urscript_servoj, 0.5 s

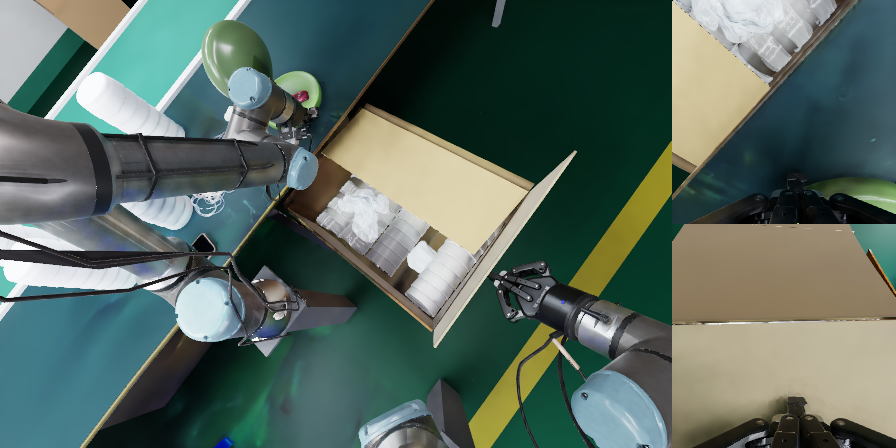R joints 65 -78 138 -121 -46 -129, 386 -101 23, -2 78 -63, -100 -3 0, 0. L joints 97 -73 133 -168 -78 -32, 468 516 17, 28 24 -93, -65 76 0, 0. Camera 263 -49 698, 3 40 -92, 60 -74 -31
servoj([1.1266, -1.3575, 2.4148, -2.1185, -0.8054, -2.2505]) # right
rq_move(255) # right
servoj([1.6942, -1.2771, 2.3265, -2.9394, -1.3628, -0.5553]) # left
rq_move(254) # left

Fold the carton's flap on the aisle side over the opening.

servoj([1.2360, -1.3217, 2.4478, -2.3046, -0.7759, -2.0994]) # right
